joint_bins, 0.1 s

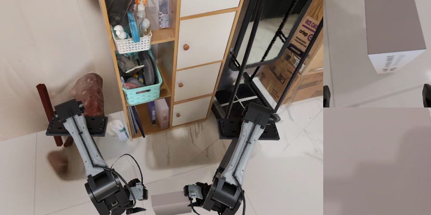R joints 154 207 68 75 35 49, -144 -132 107, -8 68 -73, 99 12 0, 50. L joints -147 197 68 65 -41 -51, -150 83 137, 8 -72 -69, -100 -8 -3, 94. Camera -440 -9 1206, 61 1 -80, 2 -100 0

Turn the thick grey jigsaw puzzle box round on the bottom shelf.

128 128 128 128 128 128 22 130 136 143 122 126 130 248
